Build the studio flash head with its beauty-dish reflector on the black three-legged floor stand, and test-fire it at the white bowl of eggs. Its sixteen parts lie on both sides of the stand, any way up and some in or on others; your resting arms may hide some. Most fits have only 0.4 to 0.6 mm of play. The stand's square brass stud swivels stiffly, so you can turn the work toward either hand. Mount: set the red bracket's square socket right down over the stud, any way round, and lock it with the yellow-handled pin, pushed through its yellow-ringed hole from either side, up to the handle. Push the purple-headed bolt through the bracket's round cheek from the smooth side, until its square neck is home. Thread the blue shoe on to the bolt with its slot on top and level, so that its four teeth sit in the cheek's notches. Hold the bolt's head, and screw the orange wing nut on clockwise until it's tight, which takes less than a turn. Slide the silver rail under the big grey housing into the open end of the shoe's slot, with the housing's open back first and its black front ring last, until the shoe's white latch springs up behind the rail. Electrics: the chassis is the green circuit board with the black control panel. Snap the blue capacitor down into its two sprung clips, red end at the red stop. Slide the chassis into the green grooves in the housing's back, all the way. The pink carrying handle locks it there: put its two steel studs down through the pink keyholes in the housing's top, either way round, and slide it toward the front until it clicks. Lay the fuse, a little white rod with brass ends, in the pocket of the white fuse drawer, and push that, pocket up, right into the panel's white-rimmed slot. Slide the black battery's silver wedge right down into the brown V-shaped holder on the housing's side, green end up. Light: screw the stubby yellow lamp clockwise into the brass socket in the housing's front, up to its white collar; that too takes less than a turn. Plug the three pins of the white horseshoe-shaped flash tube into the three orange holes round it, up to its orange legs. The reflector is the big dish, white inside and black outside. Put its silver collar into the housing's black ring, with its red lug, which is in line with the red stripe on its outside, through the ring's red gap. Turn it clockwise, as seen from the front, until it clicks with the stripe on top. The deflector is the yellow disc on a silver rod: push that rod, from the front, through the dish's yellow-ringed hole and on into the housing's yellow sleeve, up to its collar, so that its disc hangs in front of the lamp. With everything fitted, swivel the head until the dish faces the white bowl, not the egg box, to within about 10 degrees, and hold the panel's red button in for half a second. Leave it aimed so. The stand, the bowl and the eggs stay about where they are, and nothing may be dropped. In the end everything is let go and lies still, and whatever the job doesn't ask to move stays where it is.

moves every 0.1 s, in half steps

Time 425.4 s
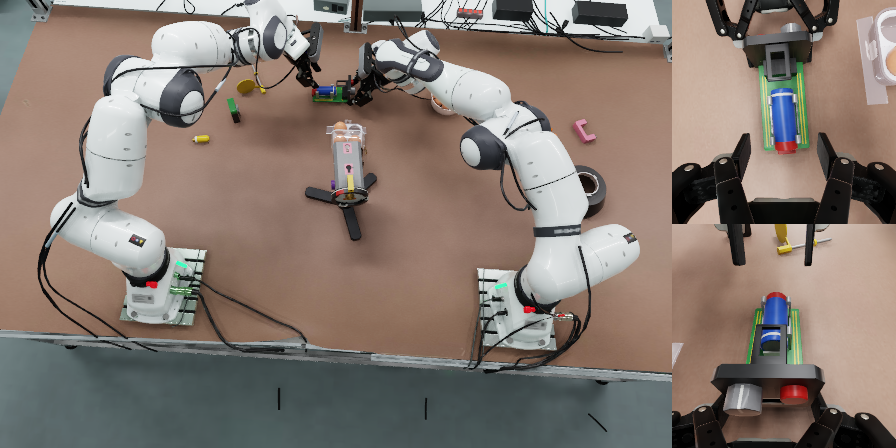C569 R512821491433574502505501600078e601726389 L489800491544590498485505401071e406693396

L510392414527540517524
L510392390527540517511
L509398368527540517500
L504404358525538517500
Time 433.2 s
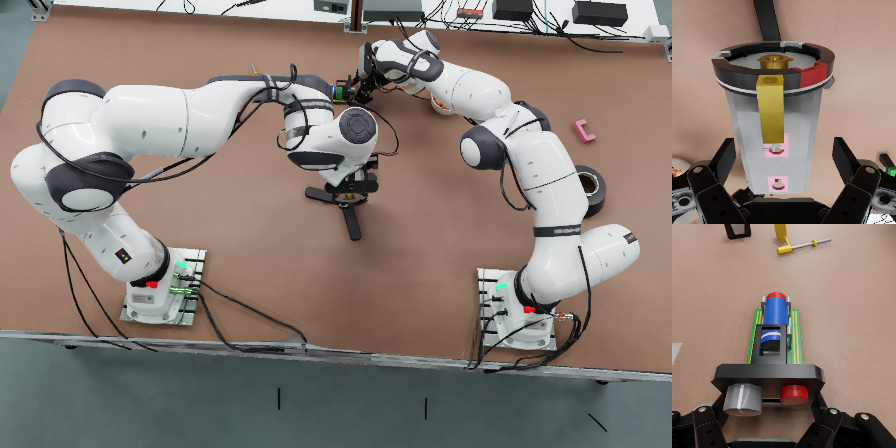C569 R512821491432574503505501600078e602726389 L509761386497597526400499496088e400656341

L510528508
L512530508
L514530507
L516530505
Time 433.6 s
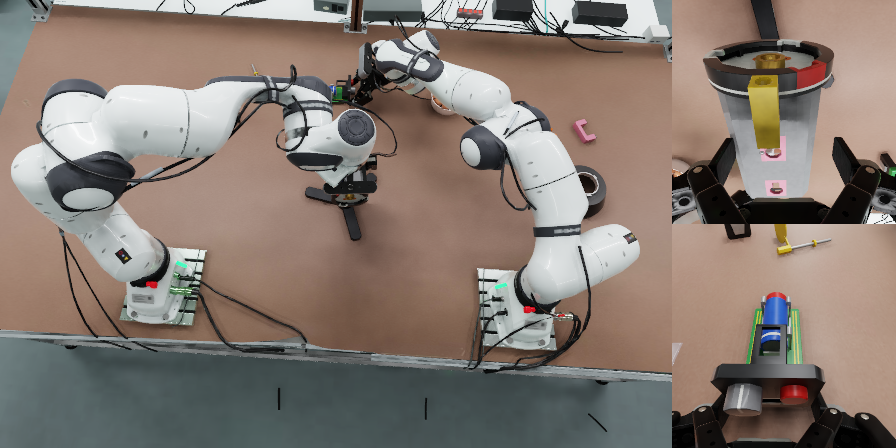C569 R512821491432574503505501600078e602726389 L508762387498596526400499496088e400657341

L516530505
L514528503
L512526504
L512524504
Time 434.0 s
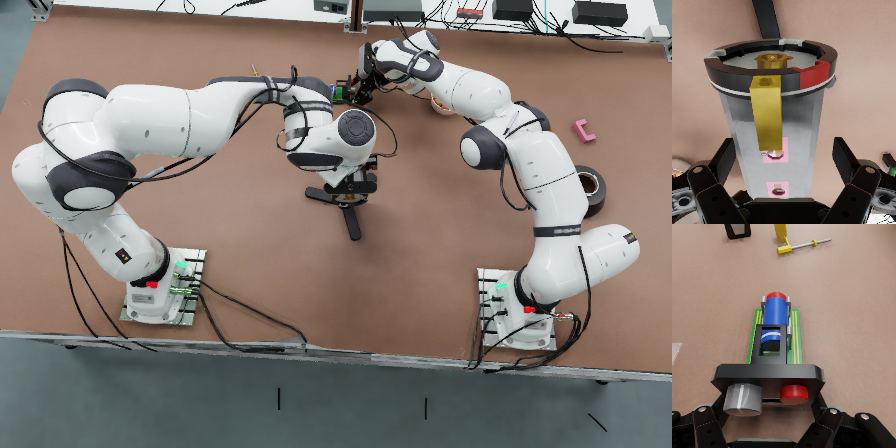C569 R512821491432574503505501600078e602726389 L509763387498596526400499497088e401657342

L512524504
L512524504
L510522504
L510514502
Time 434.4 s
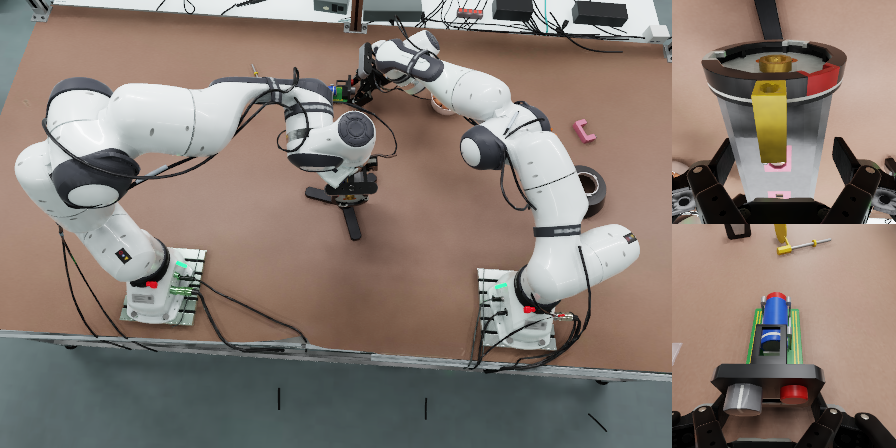C569 R512821491432574503505501600078e602726389 L509766387499597525400500496088e402657343

L508504500
L504496498
L502490498
L502490498
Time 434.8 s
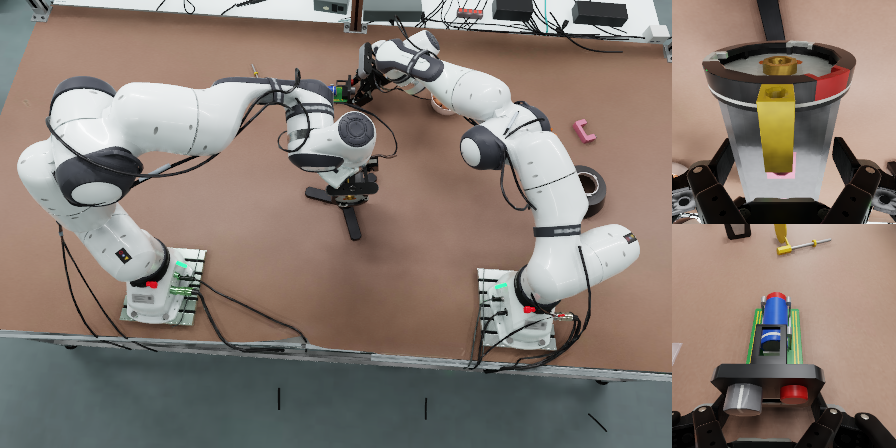C569 R512821491432574503505501600078e602726389 L510767387499597525400500495088e402658344

L502490498
L500492500
L496494500
L494496502
